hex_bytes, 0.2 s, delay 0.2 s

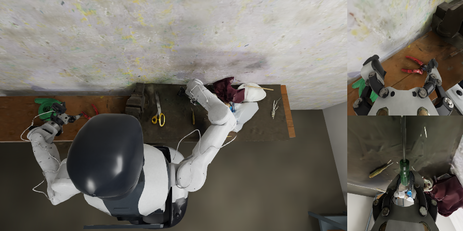R 164 1164 405, 14 99 3, 47 -9 88, 23. L -640 1016 299, 36 46 81, 84 21 -50, 111. Camera 1242, 0 97 24, 100 0 0

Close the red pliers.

7D57248138767E39B1FFF78184088876B715971133
